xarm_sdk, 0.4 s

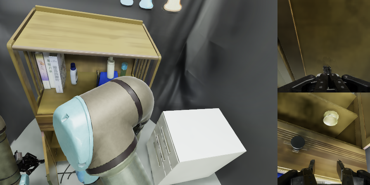R 435 70 -15, 81 19 -56, -33 93 -16, 47. L 438 292 -324, 28 -76 -59, -94 -35 1, 0. Camera -2 2 711, 67 -28 -68, -19 -96 20
right.set_servo_cartesian([434.7, 70.2, -14.6, -163.7, 54.3, -147.1])
right.set_gripper_position(451)
left.set_servo_cartesian([437.8, 291.5, -323.8, 178.7, -54.0, -68.2])
left.set_gripper_position(3)

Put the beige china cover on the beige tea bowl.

right.set_servo_cartesian([423.9, 55.3, 79.2, -160.6, 51.7, -135.5])
right.set_gripper_position(447)
left.set_servo_cartesian([437.8, 291.4, -323.7, 178.7, -54.0, -68.3])
left.set_gripper_position(0)
